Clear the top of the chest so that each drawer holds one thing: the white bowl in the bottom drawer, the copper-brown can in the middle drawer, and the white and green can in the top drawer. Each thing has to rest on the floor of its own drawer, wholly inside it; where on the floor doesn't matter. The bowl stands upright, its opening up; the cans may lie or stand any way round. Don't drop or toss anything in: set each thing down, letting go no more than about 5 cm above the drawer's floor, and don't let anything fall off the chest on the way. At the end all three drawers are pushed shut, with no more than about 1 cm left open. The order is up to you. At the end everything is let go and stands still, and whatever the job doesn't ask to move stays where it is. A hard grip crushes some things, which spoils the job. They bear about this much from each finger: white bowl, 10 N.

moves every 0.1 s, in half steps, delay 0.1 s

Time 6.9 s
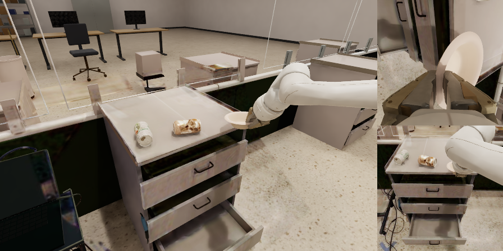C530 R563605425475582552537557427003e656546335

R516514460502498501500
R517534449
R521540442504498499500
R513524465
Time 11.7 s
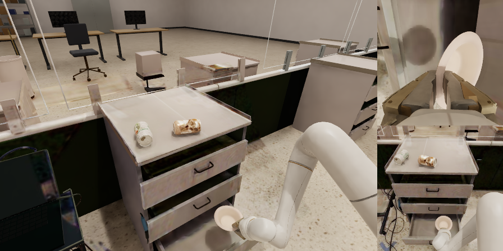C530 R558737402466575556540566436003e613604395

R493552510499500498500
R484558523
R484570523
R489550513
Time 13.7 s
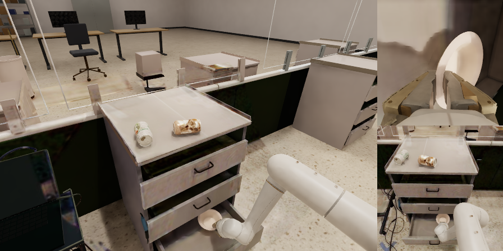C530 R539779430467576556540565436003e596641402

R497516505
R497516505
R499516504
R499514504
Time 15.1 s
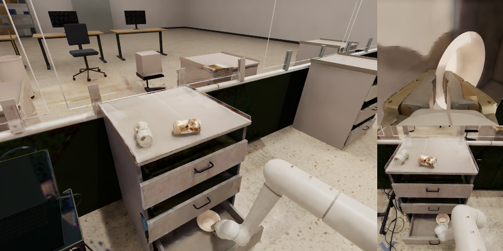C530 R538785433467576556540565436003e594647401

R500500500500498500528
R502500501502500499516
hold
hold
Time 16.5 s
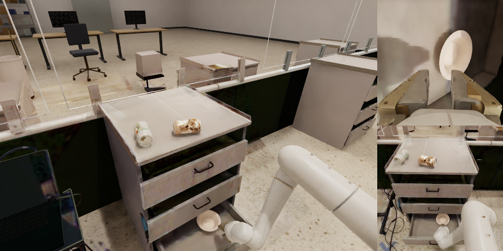C530 R548765417467576556541565436031e604631402

R515454473
R502482493
R498496501
R498496501
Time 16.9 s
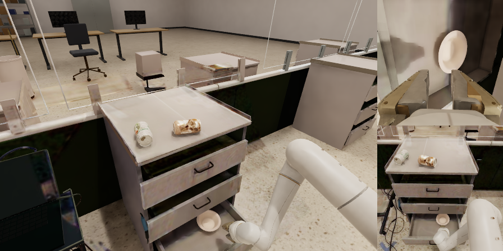C530 R551758412467576557541566437031e608625401

R498496501
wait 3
R521498479
R542498457501500502500
R542500457
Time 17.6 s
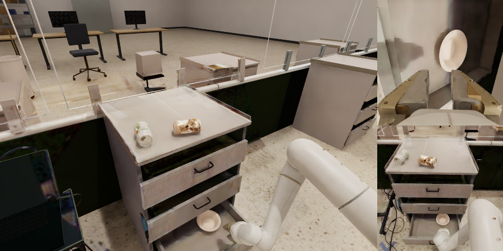C530 R553757409467575557540566437031e610625401

R545504454
R548502449502500501500
R552504443
R532506460
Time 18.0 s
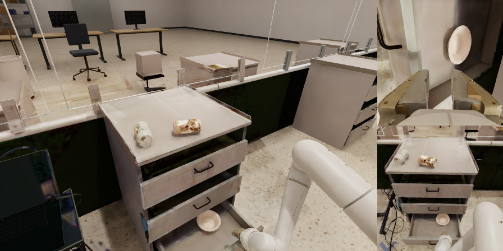C530 R563756400466574559539568438031e615628402

R531512462
R541514455501498502500
R552522443501498502500
R533546463
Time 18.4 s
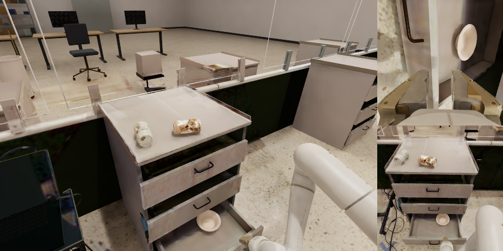C530 R570758392465573559539569439031e619635403

R513570482500500500500
R510580493
R509554493
R504552499500500500500e504554499
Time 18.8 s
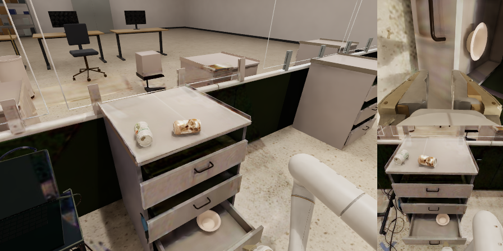C530 R573769389464572560538570439031e619648403

R496564507e499564496
R502570501
R496544509
R488524518502500499500
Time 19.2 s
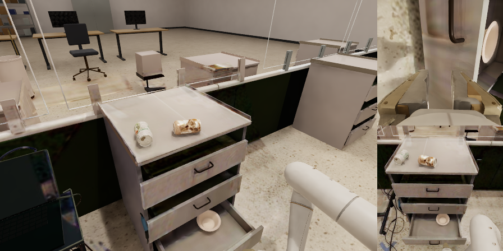C530 R573779390464571560538570439031e618657403

R486510525
R486508523
R482504530
R477500538
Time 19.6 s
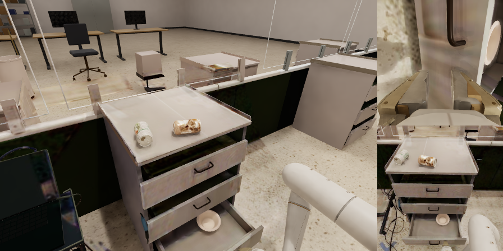C530 R570782394464571560538570439031e616658403

R467496553
R465494560
R463494560
R465494558
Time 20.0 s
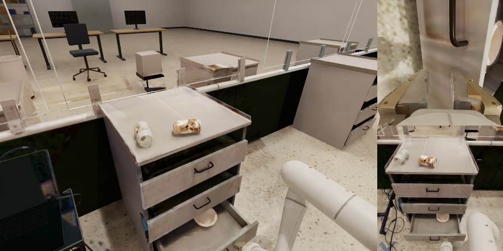C530 R565782402464572560538570439031e614654403

R465496558
R465496560
R465494560
R466494557
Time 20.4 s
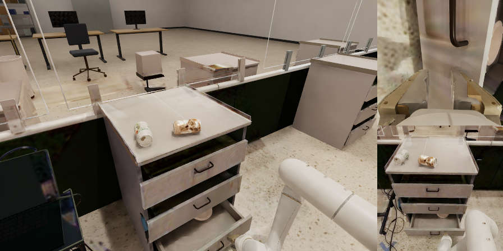C530 R558783412464572560538570439031e611651403

R466494557
R465496560
R465494560
R466494557
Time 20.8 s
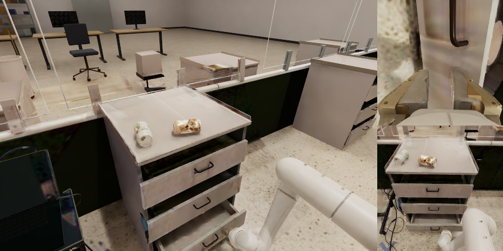C530 R552783422464572560538570439031e608649403

R479494537
R483494534
R482500530
R480498533
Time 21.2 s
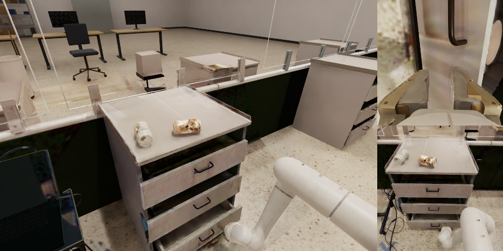C530 R548782429464571560538570439031e605648403

R485496527e500500500
R487498520e502500499
R490500517
R492500515
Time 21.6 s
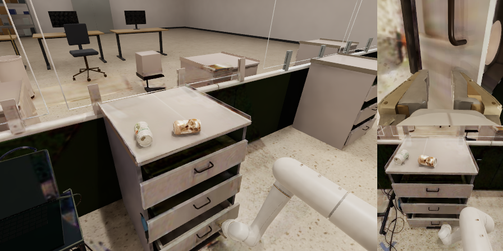C530 R545782433464571560538570440031e604647403

R492500515
R492500515
R494500514
R493500512
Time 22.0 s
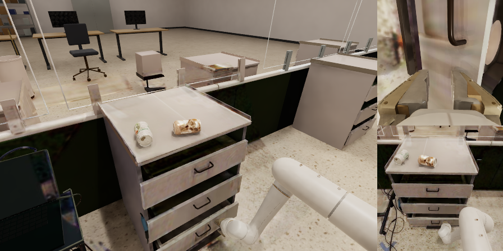C530 R544782435464571560538570440031e604647403

R495500510
R496500507
R497500505
R499500504
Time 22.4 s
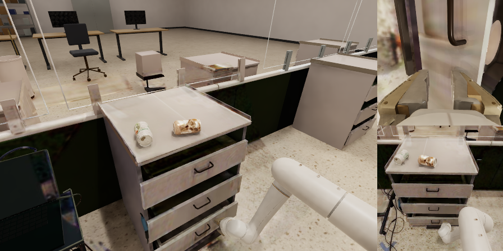C530 R543782436464571561538570440031e603647403

hold
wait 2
R513474473
R526450447501500502500
R511426428501500504500
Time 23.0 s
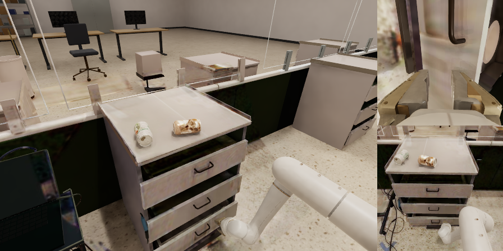C530 R545779433464570561538571441031e604645403

R494412427
R476402430501498504500
R474398439e512438492
R471394450503498503500e514434490
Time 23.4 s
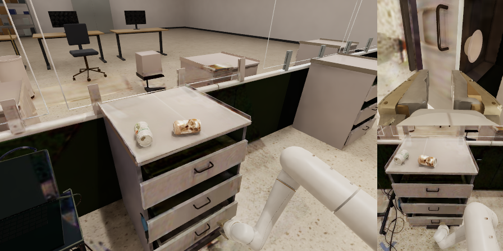C530 R544761420463569562537572442031e607633402

R468390461
R462388469503500503500
R459384474
R459384474503498503500
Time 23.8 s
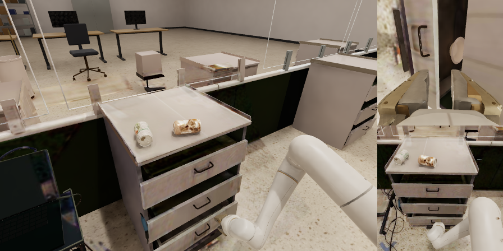C530 R538740413463567564536574443031e608619399

R459382474505498505500
R457396487
R451406502
R452450528
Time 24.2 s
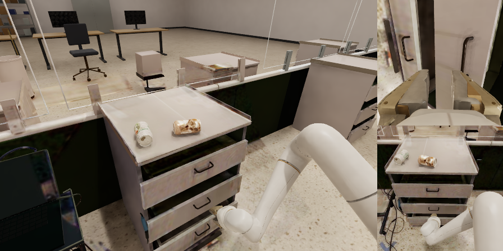C530 R530719410462566565535575445031e609605395

R456490548e493508504
R475520543e491526511
R485530529
R488532522
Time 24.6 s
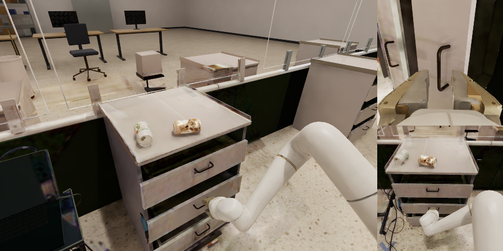C530 R522716418461565565534576445031e608603394

R485532521
R492520509500500500469
R499510498500500500469
R501504496500500500483
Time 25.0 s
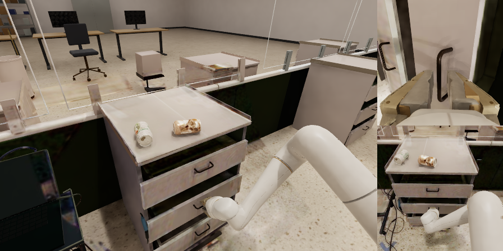C530 R520720422461565566534576445010e606607395

R501502496
R501502496
hold
R517502472497500497498
R533502447493500496498
R531502448493498496498
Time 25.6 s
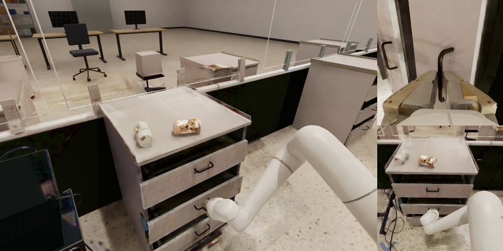C530 R522720419462565565535576445003e606607395

R531500448493498496498
R535500442493500496498
R536502438493500496498
R535502440493498496498
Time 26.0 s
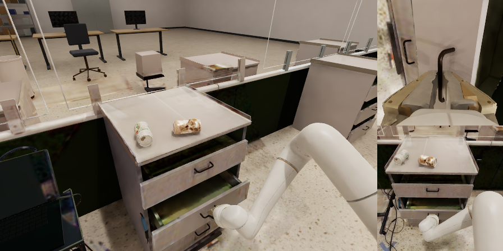C530 R529721408464569562537572441003e609604394

R538500437491498496498
R536500438493500496498
R537500440493500496498
R536500438491498496498
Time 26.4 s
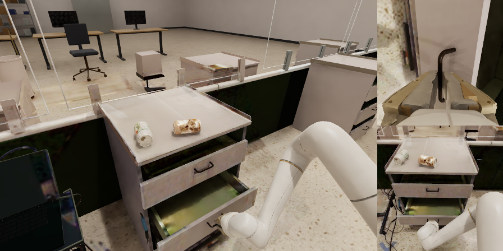C530 R536721397466573559539568438003e611603393

R535500440493498496498
R535500440493500496498
R536500436492500494498
R529500448493498496498
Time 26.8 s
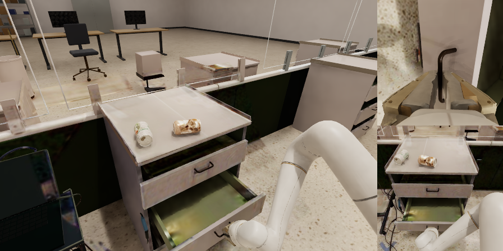C530 R544721385468577555541563434003e612602393

R512500476496498499522
R500500494498500501522
R499498498500500500515
hold
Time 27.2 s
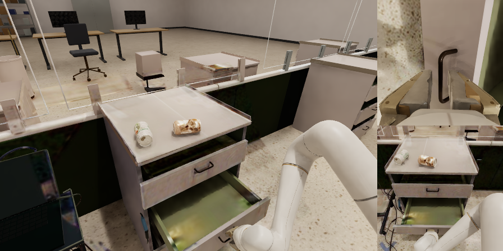C530 R546721380469579553542561433022e613602392

hold
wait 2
R510478485
R518456470
R511426480501500502540
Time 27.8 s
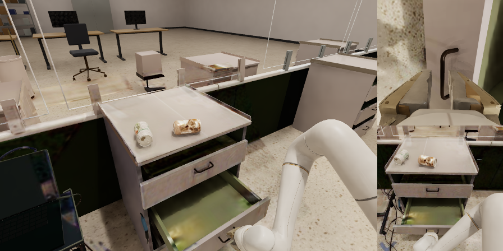C530 R548718377469579553543561433023e614600391

R504410493501500502540e548412451
R501404502501500502540e554406443
R497404505502500501540
R498440507503500503531
